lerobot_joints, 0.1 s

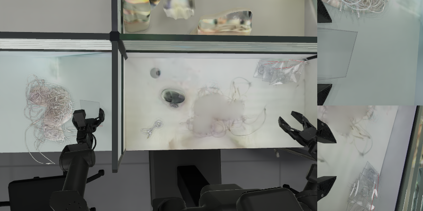R joints 36 -16 -40 -151 0 64 56, 307 -368 172, 65 27 -71, 38 -93 -1, 64. L joints 68 87 18 -88 93 0 2, 339 606 7, 58 9 -81, 14 -99 -1, 108. Camera 378 314 1162, -2 -6 -100, -1 -100 6
{"right_j1.pos": 36.4, "right_j2.pos": -16.0, "right_j3.pos": -39.9, "right_j4.pos": -151.1, "right_j5.pos": -0.2, "right_j6.pos": 63.6, "right_j7.pos": 56.5, "right_grip.pos": 60, "left_j1.pos": 68.1, "left_j2.pos": 87.2, "left_j3.pos": 17.6, "left_j4.pos": -88.0, "left_j5.pos": 92.9, "left_j6.pos": -0.5, "left_j7.pos": 1.8, "left_grip.pos": 100}

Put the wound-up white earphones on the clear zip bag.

{"right_j1.pos": 36.4, "right_j2.pos": -16.0, "right_j3.pos": -39.9, "right_j4.pos": -151.1, "right_j5.pos": -0.2, "right_j6.pos": 63.6, "right_j7.pos": 56.5, "right_grip.pos": 60, "left_j1.pos": 68.0, "left_j2.pos": 87.0, "left_j3.pos": 17.8, "left_j4.pos": -88.2, "left_j5.pos": 92.6, "left_j6.pos": -0.2, "left_j7.pos": 2.0, "left_grip.pos": 100}
